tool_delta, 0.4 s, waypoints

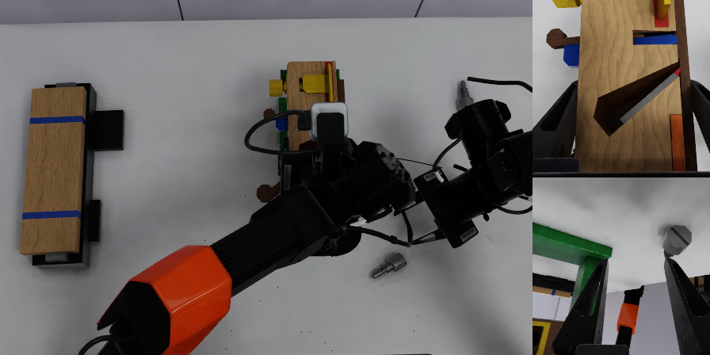R 207 858 198, -52 84 -16, 48 13 -87, 43. L 71 769 292, -1 65 76, 100 1 1, 80. Camera 913, 0 95 30, 100 0 0

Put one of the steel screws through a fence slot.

R493534502486503505499 L500500500500500500459
